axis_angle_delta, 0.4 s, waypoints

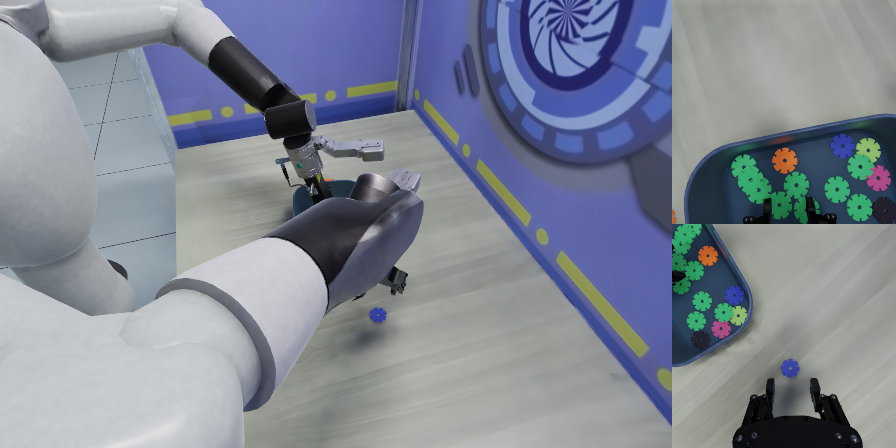R 492 -119 106, 22 26 -94, 76 -65 0, 41. L 464 134 36, 25 -9 -96, -33 -94 0, 40. Camera 319 -512 681, 17 68 -71, 97 -26 -2

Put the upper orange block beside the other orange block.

right position: 0.0 -0.1 0.0; gripper: 4.0
left position: 4.6 -1.3 -0.6; rotation: 0.10 0.44 0.89 0.9
